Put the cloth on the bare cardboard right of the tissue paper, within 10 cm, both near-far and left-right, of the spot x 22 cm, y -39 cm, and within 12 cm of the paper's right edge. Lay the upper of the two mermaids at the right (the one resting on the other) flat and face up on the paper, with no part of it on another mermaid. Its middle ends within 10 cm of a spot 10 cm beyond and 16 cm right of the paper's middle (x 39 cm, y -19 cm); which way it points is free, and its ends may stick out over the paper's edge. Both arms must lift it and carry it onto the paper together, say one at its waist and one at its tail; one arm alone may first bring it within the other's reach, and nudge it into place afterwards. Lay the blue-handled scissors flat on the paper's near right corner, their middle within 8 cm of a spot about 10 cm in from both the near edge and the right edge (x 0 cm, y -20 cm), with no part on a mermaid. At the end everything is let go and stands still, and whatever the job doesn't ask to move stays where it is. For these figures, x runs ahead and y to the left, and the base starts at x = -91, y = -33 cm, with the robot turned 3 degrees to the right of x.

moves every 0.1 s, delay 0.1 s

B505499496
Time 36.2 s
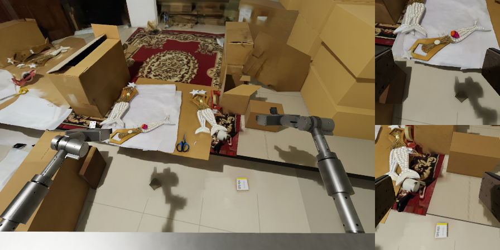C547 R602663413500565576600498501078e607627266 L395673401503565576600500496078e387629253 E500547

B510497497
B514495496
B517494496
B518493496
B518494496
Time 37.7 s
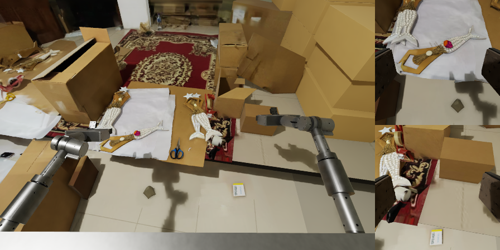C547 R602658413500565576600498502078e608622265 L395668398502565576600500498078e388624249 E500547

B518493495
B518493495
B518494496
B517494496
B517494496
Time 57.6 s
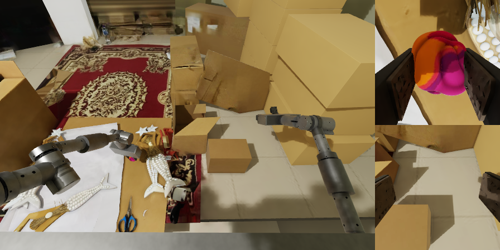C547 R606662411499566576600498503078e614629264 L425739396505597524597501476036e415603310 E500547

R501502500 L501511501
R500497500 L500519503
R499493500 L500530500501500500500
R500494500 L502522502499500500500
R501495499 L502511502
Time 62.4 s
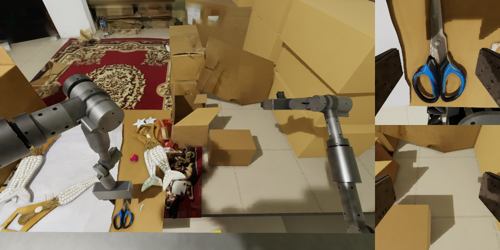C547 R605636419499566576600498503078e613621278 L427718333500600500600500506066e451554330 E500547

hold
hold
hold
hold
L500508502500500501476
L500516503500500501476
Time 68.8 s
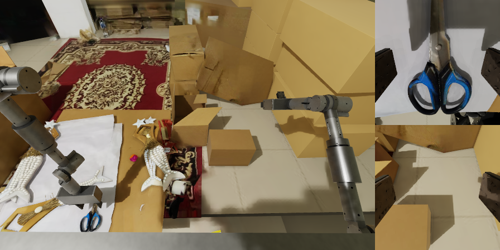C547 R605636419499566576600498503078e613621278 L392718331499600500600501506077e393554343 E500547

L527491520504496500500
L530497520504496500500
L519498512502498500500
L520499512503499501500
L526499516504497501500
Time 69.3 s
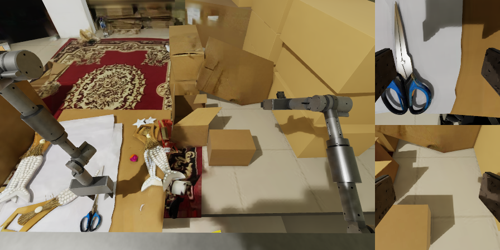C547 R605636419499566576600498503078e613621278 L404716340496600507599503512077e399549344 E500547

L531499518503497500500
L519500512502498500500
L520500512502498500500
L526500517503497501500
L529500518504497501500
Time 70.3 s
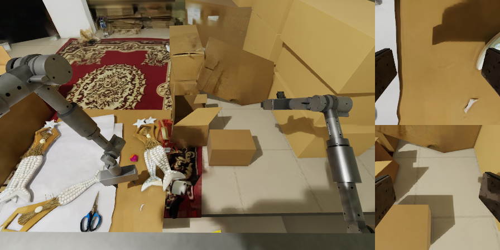C547 R605636419499566576600498503078e613621278 L431714357493598517597503525077e418550343 E500547

L520500512503498500500
L527500516503497500500
L530500519503497501500
L521500511502498500500
L520500511503498500500
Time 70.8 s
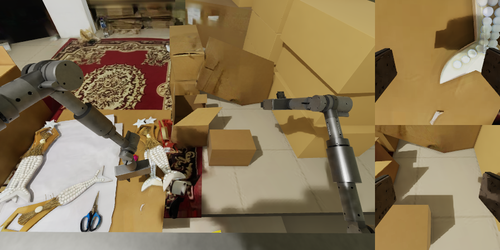C547 R605636419499566576600498503078e613621278 L444714364492597522596502529077e425553342 E500547

L527500517504497501500
L531500520504497501500
L519501511
L520501511502498500500
L527500517504497500500
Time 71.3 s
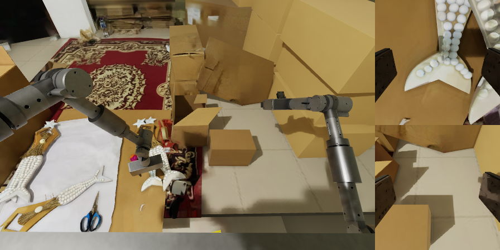C547 R605636419499566576600498503078e613621278 L455713372488596527594502535077e431557339 E500547

L528500517504497500500
L521501512
L516501510502499500500
L516501510503499500500
L516501509502499500500
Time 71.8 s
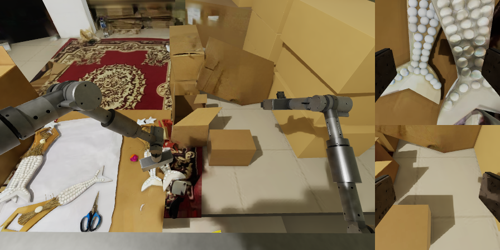C547 R605636419499566576600498503078e613621278 L466713380486594532592501539077e435562336 E500547

L513500508
L511501506501499500500
L509501505e509505494
L508501503501500500500
L507501504
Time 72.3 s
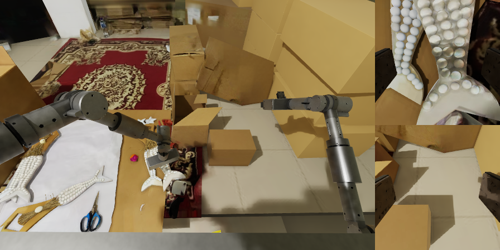C547 R605636419499566576600498503078e613621278 L471713381485594532591501541077e438566334 E500547

L506501504502501500500
L507500505
L507500504501500500500
L505500503
L503501502
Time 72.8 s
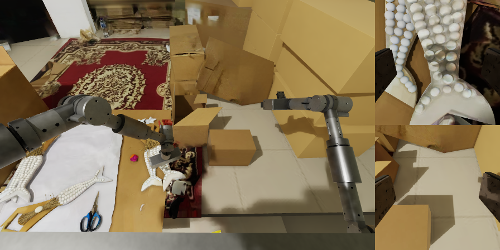C547 R605636419499566576600498503078e613621278 L474712384484593534591500542077e440567332 E500547

L502501501
hold
L502500502
L502501502
hold
hold
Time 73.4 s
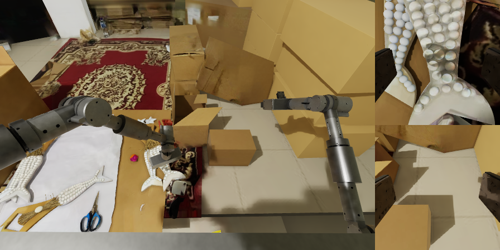C547 R605636419499566576600498503078e613621278 L474713383484593534591501542077e440569332 E500547

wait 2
L498507505
L496513509
L494519508
L494520507
L495518504
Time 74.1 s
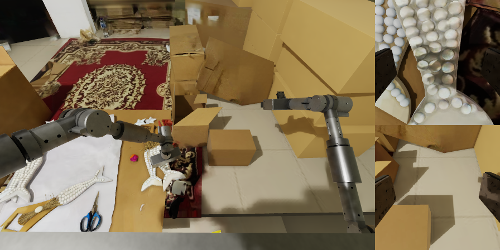C547 R605636419499566576600498503078e613621278 L473719388485593534591500541077e438577328 E500547

L497511502
L498509499
L499510500
L499510499
L500506498
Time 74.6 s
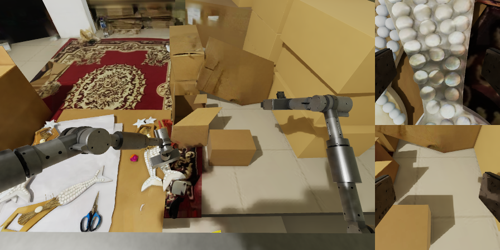C547 R605636419499565576600498503078e613621278 L472723389485593534591500541078e436586323 E500547

L500505499
L499506500
L499508498
L499506498
L500506498
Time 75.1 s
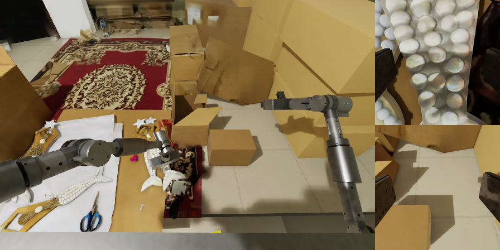C547 R605636419499565576600498503078e613621278 L472726389484593534591500541078e435592318 E500547

L500505499
L499503499501499500460e499506495
L499502499500499500460
L501500500500500500460
L500501499500500500460e501497503
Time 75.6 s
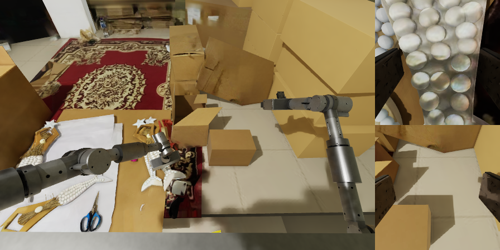C547 R605636419499565576600498503078e613621278 L471727389484593534591500541064e435596315 E500547

L500500501500500500460
hold
Le500498503
Le500497504
Le500497503
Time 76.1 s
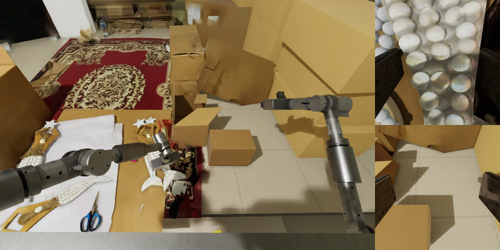C547 R605636419499566576600498503078e613621278 L472727389484593534591501541064e435596315 E500547

hold
hold
hold
hold
L499497500
L497493500499500499490
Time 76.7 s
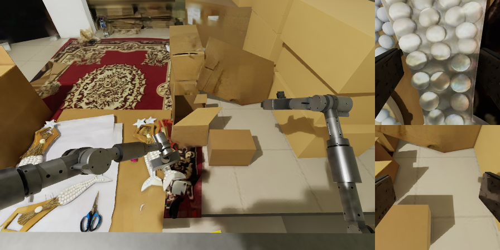C547 R605636419499566576600498503078e613621278 L471727388484593534591501541064e435593318 E500547

L495487503497501498490e493468530
L493483505497501498490
L494484503497500498490
L494484503496501498490
L493490503
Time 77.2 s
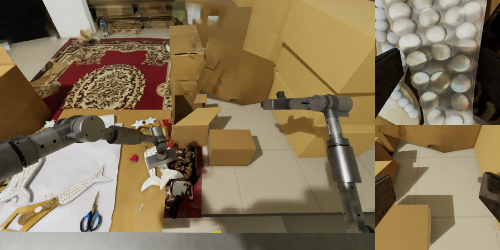C547 R605636419499566576600498503078e613621278 L468721387488595527591501540064e431580329 E500547

L491496503500501499490
L493498502
L494499501500501500490
L495499502
L494499501500502500490
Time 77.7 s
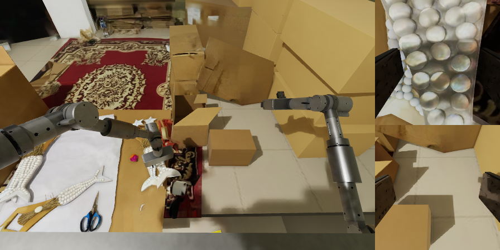C547 R605636419499566576600498503078e613621278 L465719388489596527592500539064e428575333 E500547

L494499501
L496499501
hold
hold
hold
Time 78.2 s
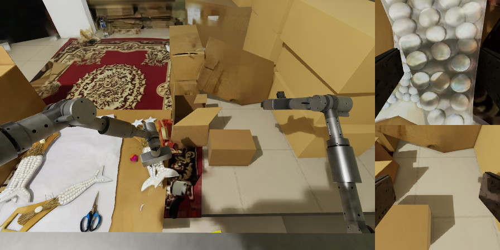C547 R605636419499566576600498503078e612621278 L463719388489596527593500538064e427573334 E500547

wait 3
R493504500499498500500e499500501
R472515501497492500500e495500503
R445530501495485500500e490500506
R421542498494479500500e485499508
R401550491493474500500e481499511
R390553482492470500500e479497513
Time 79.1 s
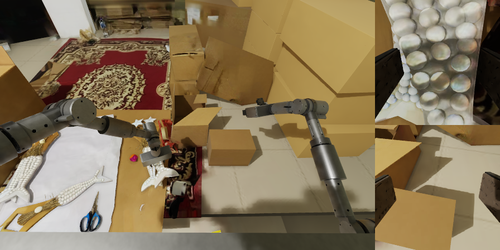C547 R574653418478572565594499533078e607620282 L463719388490596527593500537064e427573334 E500547

R381556471492467500500e476496515
R386557460493467500500e475496513
R392554451495468501500e475495512
R401550445496469500500e476494511
R416547442496472500500e476493512
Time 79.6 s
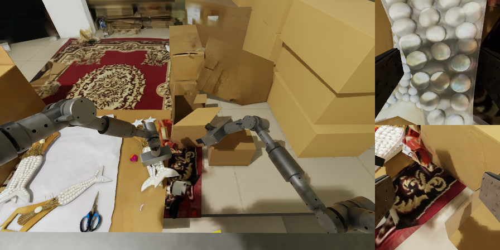C547 R515683396448579532558505582078e595618288 L463719388489596527593500538064e427573334 E500547

R433541445497475500500e478494510
R450536452498479499500e482494508
R463529460499484499500e485495507
R476522470500488499500e489497504
R487513483500493500500e493498502
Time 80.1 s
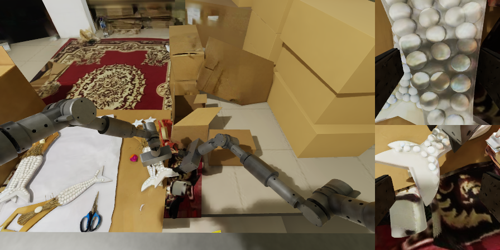C547 R491700372441580510525507597078e586615292 L463719388489596527593500538064e427573334 E500547

R495504494e497499501
hold
hold
hold
hold
R496506501500500499484
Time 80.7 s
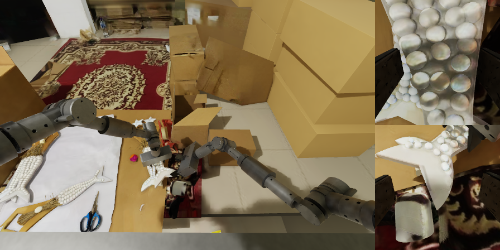C547 R489701371441580508523507597078e584613294 L463719388489596527593500538064e427573334 E500547

R492512502500499499484
R487516502500498500494
R488518502
R489513502500499500500
R493510502
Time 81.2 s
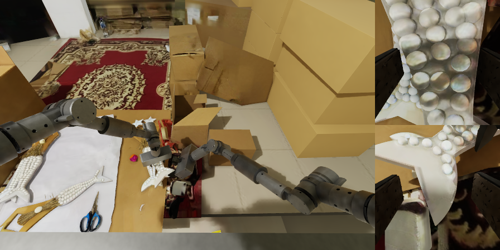C547 R485709371441581507521507598063e578609299 L463719388489596527593500538064e427573334 E500547

R495510501
R497507501
R498506500
R499507500
R500506500
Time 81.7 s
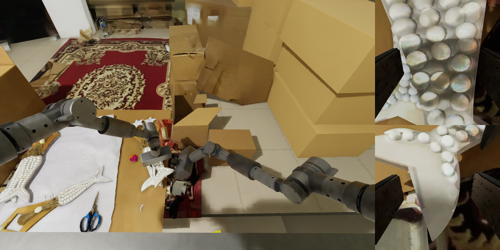C547 R483714372441581507521507598063e573604303 L463719388489596527593500538064e427573334 E500547

R500504501
R499504501
R499505500
R499503500
R500502501
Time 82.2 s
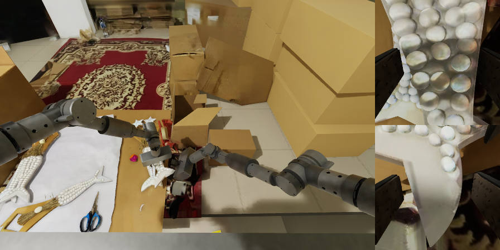C547 R483716372441581507521507598063e570600306 L463719388489596527593500538064e427573334 E500547

R500504500
R499502500500499500460e492488509
R499499501500500500460
R500500502500500500460
R500500500500500500460
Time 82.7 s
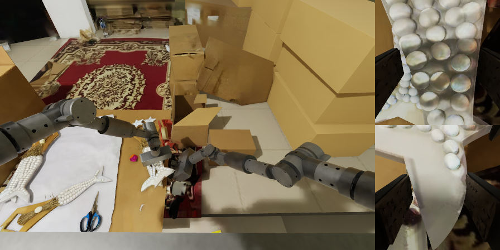C547 R483717371441581506520507598046e567596309 L463719388489596527593500538064e427573334 E500547

R499500501500500500460
hold
hold
hold
hold
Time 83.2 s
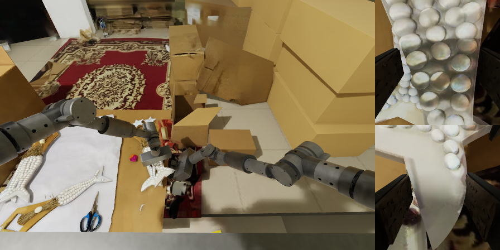C547 R483717371441581506520507598046e567596309 L463719388489596527593500538064e427573334 E500547

R497499501501499501490 L496498501501500501490
R494497502503499502490 L493495502503499502490
R496498501 L496496502
R497499501502499501490 L497496502502500501490
R497500500 L495496501
R496498501502499501490 L495496501502499501490
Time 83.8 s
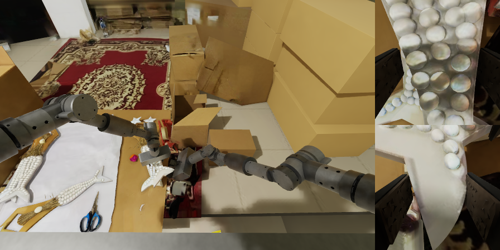C547 R481715372439579508519504598046e568598307 L460717388487594530592500539064e429569335 E500547

R496498501e501505496 L496496501
R496499501502499501490 L496496502502499501490
R496499501502499501490 L496497501502500502490
R497499501 L497497501
L498498501
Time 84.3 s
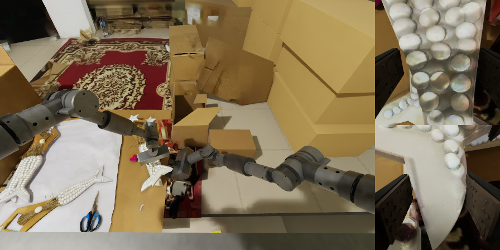C547 R479714373438578510518501598046e567598307 L458714390485593534592500540064e430566336 E500547

hold
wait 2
B503504506
B504508511
B506511515
B506514518
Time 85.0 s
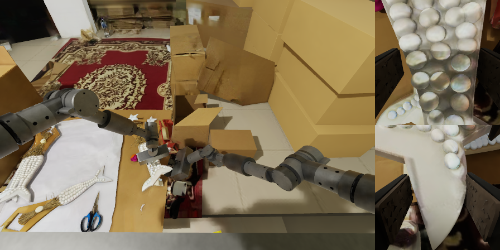C547 R477714373438578510517501599046e565598308 L456714390485593533591501540064e429566336 E500547

B506514520
B506515521
B506515521
B506515521
B506514521
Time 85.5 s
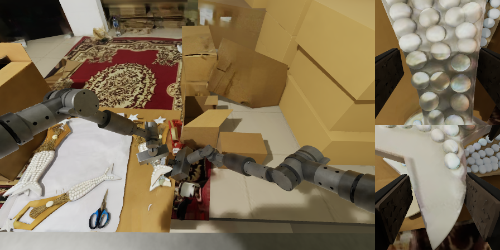C548 R471720366438578510518501598046e559603300 L450720382485593534592501540064e423572329 E500547

B507514520
B507514520
B507514520
B506515520
B506514521
